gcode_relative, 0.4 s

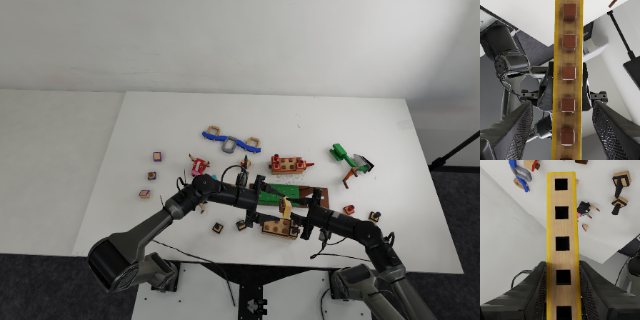R 179 -96 248, 45 77 -45, -86 23 -46, 31. L 166 -56 283, -6 -93 -35, 87 -22 44, 60. Camera -81 34 996, 48 3 -88, 4 -100 -1

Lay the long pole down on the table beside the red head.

T1 G91 G1 X0.9 Y-0.4 Z1.9 A0.0 B-0.4 C-0.1 S0.0
T2 G91 G1 X0.0 Y-9.1 Z-4.1 A-0.1 B-0.1 C-0.2 S59.3
